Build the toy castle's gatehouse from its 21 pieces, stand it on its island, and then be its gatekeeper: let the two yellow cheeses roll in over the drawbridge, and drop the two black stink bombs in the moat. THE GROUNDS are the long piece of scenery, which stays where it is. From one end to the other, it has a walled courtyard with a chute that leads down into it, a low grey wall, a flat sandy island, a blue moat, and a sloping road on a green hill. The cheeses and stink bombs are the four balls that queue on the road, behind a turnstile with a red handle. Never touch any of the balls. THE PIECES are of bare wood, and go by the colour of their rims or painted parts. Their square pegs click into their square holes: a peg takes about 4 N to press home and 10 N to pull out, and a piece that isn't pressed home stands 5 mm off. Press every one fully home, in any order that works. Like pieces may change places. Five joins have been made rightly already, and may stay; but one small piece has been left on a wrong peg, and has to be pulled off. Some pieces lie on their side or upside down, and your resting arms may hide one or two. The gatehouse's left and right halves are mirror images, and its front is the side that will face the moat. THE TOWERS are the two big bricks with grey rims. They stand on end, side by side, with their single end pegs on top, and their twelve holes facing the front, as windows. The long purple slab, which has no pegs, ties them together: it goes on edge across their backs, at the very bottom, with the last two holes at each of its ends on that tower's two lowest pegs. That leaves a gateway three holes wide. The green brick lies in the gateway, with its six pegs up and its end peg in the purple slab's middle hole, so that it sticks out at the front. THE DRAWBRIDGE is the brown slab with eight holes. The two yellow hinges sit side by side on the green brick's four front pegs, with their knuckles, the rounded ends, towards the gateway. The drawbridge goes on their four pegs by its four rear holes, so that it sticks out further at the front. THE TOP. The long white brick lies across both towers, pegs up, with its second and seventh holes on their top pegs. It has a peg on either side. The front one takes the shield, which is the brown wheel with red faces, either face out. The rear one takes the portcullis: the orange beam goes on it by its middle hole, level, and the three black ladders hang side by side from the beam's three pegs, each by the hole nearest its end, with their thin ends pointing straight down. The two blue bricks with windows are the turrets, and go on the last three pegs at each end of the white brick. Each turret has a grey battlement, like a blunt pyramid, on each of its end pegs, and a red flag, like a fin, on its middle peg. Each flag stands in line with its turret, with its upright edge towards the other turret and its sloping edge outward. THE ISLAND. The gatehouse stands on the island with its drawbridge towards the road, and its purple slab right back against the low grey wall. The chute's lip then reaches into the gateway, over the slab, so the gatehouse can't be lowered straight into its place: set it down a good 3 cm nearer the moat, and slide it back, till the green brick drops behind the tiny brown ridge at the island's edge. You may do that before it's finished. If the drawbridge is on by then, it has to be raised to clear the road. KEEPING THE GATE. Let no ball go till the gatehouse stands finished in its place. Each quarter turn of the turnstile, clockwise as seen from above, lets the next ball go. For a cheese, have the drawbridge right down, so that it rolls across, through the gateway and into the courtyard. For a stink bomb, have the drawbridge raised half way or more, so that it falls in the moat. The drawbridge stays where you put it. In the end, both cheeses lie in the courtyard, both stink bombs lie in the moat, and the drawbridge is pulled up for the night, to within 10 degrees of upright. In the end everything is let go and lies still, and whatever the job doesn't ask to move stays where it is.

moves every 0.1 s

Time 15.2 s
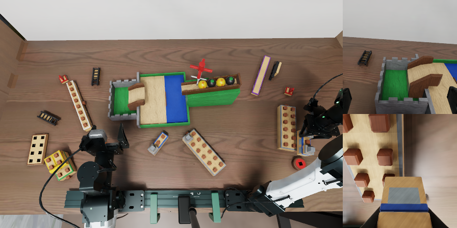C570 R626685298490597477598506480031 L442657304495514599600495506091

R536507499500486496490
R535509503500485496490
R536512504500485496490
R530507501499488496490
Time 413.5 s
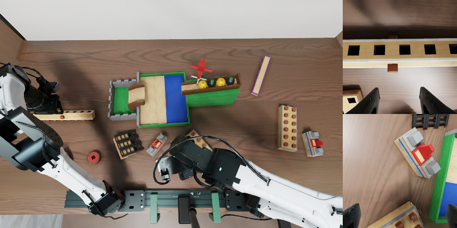C570 R499669280457587524475463590077 L380681324500600498600500500038

L496492498
L496493498
L496493498
L496493498
L496493498
L496493498
L497494499
L499496500
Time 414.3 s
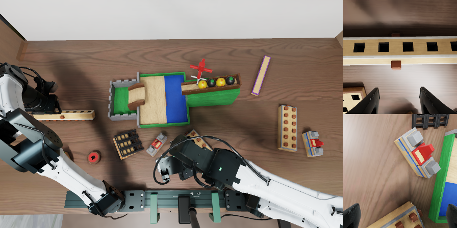C570 R499669280457587524475463590077 L379679324499600499600501500038

hold
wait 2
L500506501
L501512501
L502514500
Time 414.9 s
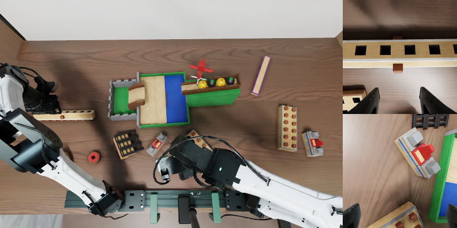C570 R499669280457587524475463590077 L379681324499600500600501500038

L503514499
L502512500
L502512500
L502513499
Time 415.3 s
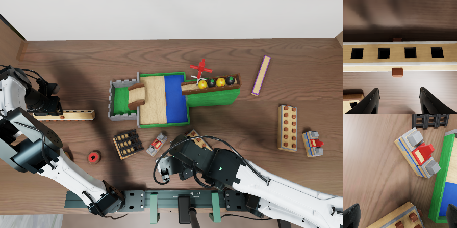C570 R499669280457587524475463590077 L379683324498600501600502500038

L503512499
L503512499
L502513500
L502511500
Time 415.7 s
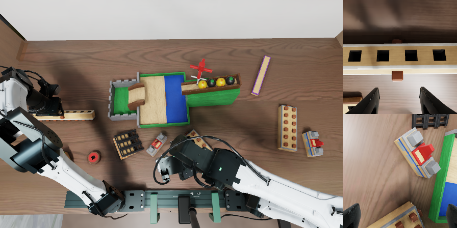C570 R499669280457587524475463590077 L379685324498600501600502500038

L503510499
L503509499
L503509499
L502508499
L502508499
L502508500
L502508500
L502508499
L502508500
L502508500
L502508499
L502508500
L502508500
L502508500
L502508499
L502508500
L502508499
L502508499
L502508499
L502508499
L502508499
L502507500
L502507500
L502507500
L502507500
L502507500
L502507499
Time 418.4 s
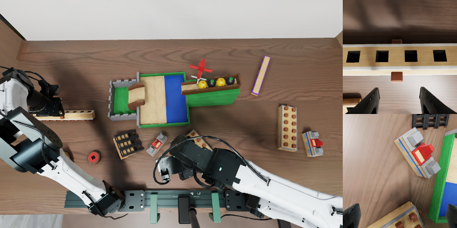C570 R499669280457587524475463590077 L379685324498600501600502500038

L502507499
L502507500
L502506500
L502506500
L502506500
L502506500
L502506500
L502505500
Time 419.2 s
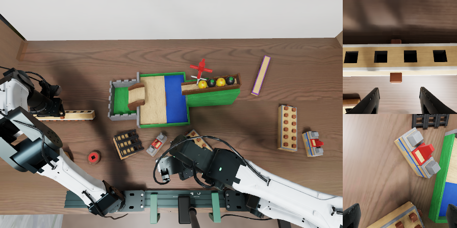C570 R499669280457587524475463590077 L379686324499600500600501500038

L501504500
hold
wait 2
L499494502
L498488505
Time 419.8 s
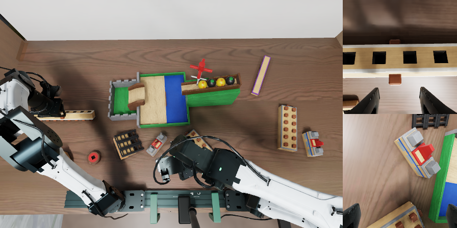C570 R499669280457587524475463590077 L379687324500600499600500500038

L494479512
L489470520503500502500
L487467527504500503500
L488467531504499503500
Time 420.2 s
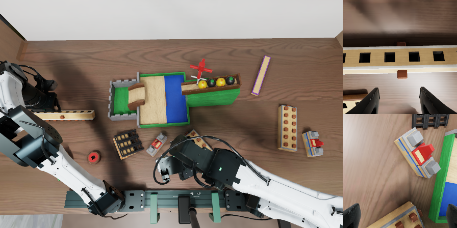C570 R499669280457587524475463590077 L376680328500600499600500500038

L492473531504499503500
L496478530504499503500
L500488522502499502500
L502497515
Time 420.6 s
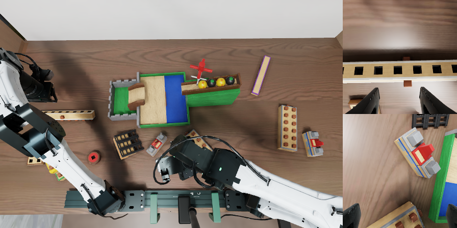C570 R499669280457587524475463590077 L375676335499600500600501499038

L504502509500498500500
L504501506
L503501506
L503500505
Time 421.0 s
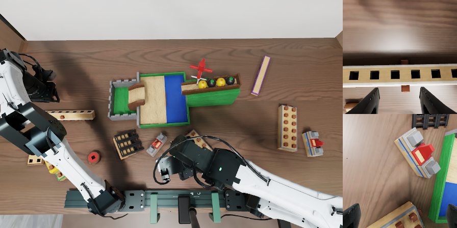C570 R499669280457587524475463590077 L375678336500600499600500500038

L503502504
L504502502
L504499502
L503496503
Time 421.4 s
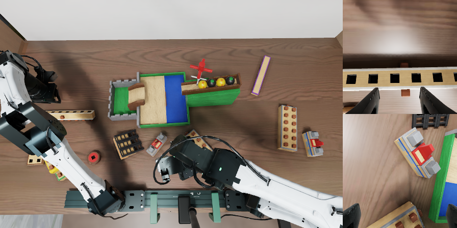C570 R499669280457587524475463590077 L375680336500600499600500500038

L503494503
L503494503
L503494503
L503494503
L503494503
L502494503
L501494502
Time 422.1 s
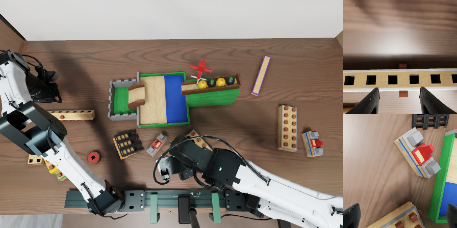C570 R499669280457587524475463590077 L376680336500600499600500500038

L500494501
L500494501
L500494501
L500494501
L500494501
L500494501
L499494501
L500494501
L499494501
L499494501
L499494501
L499494501
L499494501
L499494501
L499494501
L499494501
L500490494
L501486488
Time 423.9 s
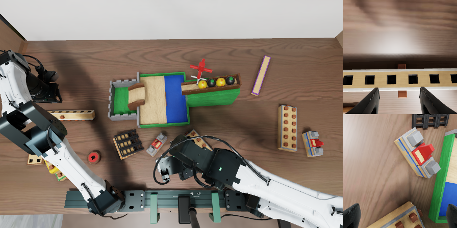C570 R499669280457587524475463590077 L377680336501600498600499501038

L502482479
L500481476
L499483477
L497490478
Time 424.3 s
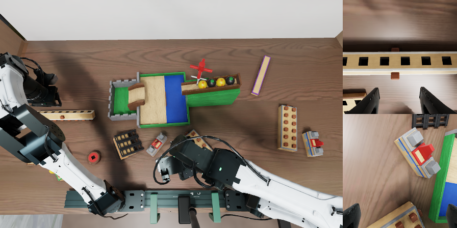C570 R499669280457587524475463590077 L379676330500600499600500501038

L497497480
L498500482
L498499485
L496499489
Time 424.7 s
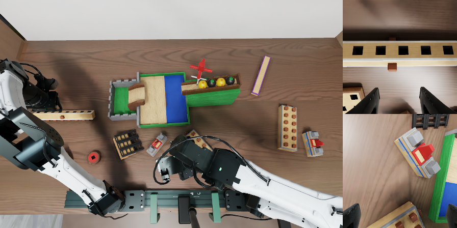C570 R499669280457587524475463590077 L380677326500600499600500501038

L495501493
L495503494
L495504494
L495500494
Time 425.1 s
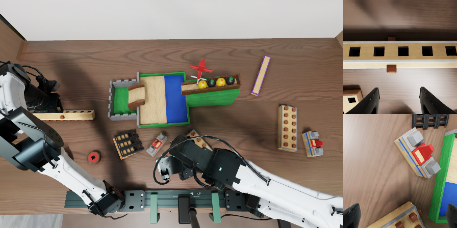C570 R499669280457587524475463590077 L380680325500600499600500501038

L495497495
L494496495
L494495495
L494495495
L494495495
L494495496
L495495495
L495495495
L494495495
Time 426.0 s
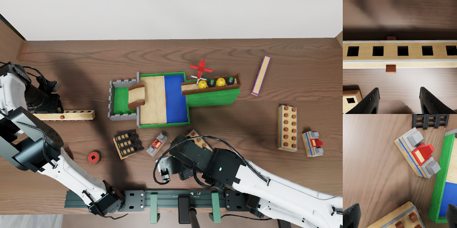C570 R499669280457587524475463590077 L381680325500600499600500501038

L494494496
L494494496
L494494496
L494494496
L494494496
L495495497
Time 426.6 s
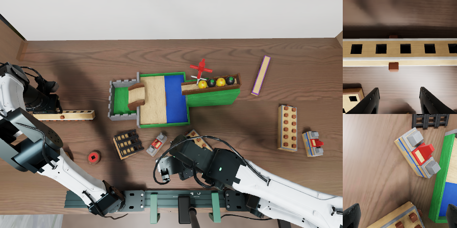C570 R499669280457587524475463590077 L380679324500600499600500501038

L497497498
hold
hold
hold
L500507500
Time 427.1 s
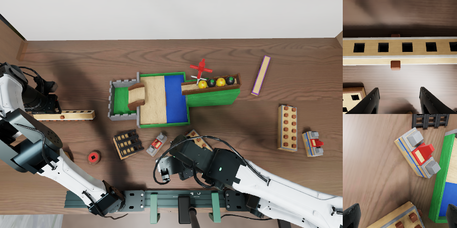C570 R499669280457587524475463590077 L379679324499600500600501500038

L500512500500501500500
L502514499
L502513498
L502512499
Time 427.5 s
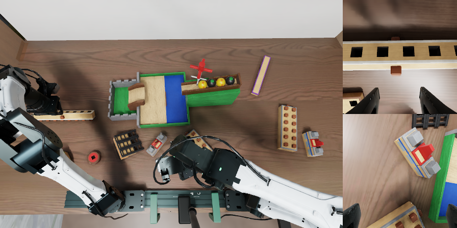C570 R499669280457587524475463590077 L379682324499600501600501500038

L501512499
L501513499
L502511499
L502512499
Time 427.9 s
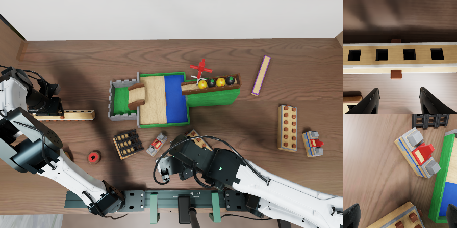C570 R499669280457587524475463590077 L379684324498600501600502499038

L502513499
L502512499
L502510498498500498500
L502508499
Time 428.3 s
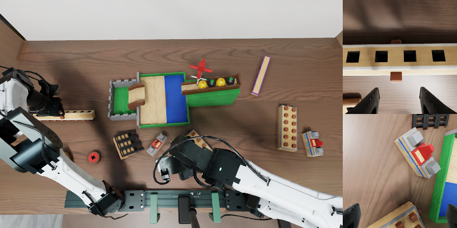C570 R499669280457587524475463590077 L379685324498600501600502499038

L502508499
L501508499
L501508499
L501508499
L502508499
L501508499
L501508499
L501508499
L501508499
L501508499
L501508499
L501507499
L501506499
L500502500
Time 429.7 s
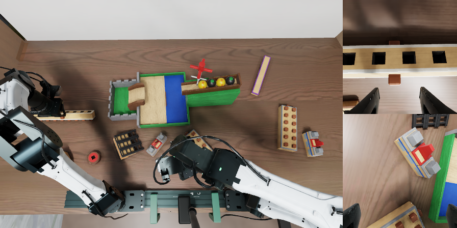C570 R499669280457587524475463590077 L379687324499600500600501499038

hold
hold
L500500500502501499500
L499498500504501499500
L496496497510501499500
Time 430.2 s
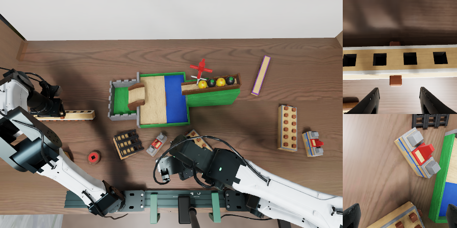C570 R499669280457587524475463590077 L379688324500600503600500499038

L494492495514500499500
L491483491519500499500
L488473493524499500500
L490471493526500501500
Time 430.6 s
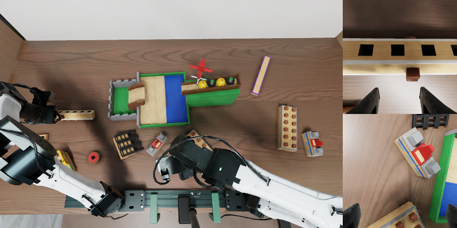C570 R499669280457587524475463590077 L373687320501598521600499503038

L494474492527501501500
L500477492527502502500
L503478491527503502500
L508481492526503502500
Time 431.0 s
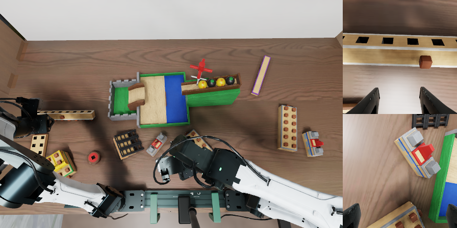C570 R499669280457587524475463590077 L370684316497589546600501505038

L512483494525504503500
L518489498521505501500
L520492501516505500500
L519493503512504499500
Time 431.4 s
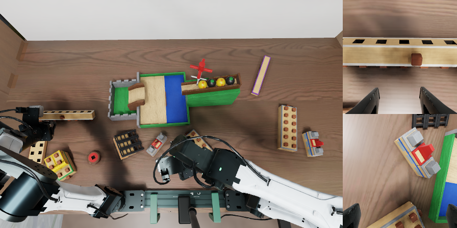C570 R499669280457587524475463590077 L374685314497578562600502503038

L516493503510503500500
L509490503508502501500
L507491503506501500500
L506492504505501500500
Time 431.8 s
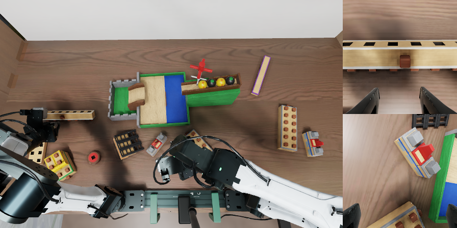C570 R499669280457587524475463590077 L376686314499575566600501501038

L507494505504501500500
L508496505504500500500
L507495505503500500500
L507495503
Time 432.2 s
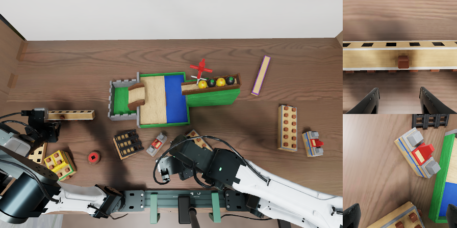C570 R499669280457587524475463590077 L377686314499574568600501501038

L505493503
L505493503
L505493503
L505493503
L505493503
L503492504
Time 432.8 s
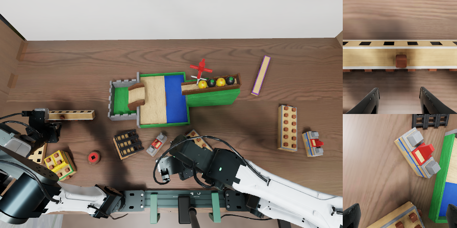C570 R499669280457587524475463590077 L377686314499573568600500501038

L502492504
L502495503
L501497503
L502497502
L502497502
L501497502
L501497502
L501497502
L501497502
L501497502
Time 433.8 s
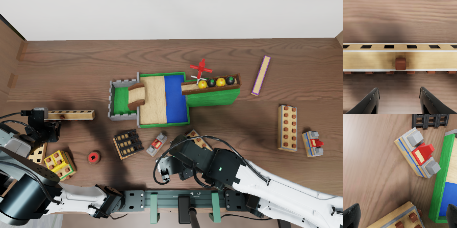C570 R499669280457587524475463590077 L378685315499573569600500501038

L501498502
L501499502
hold
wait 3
L500504505
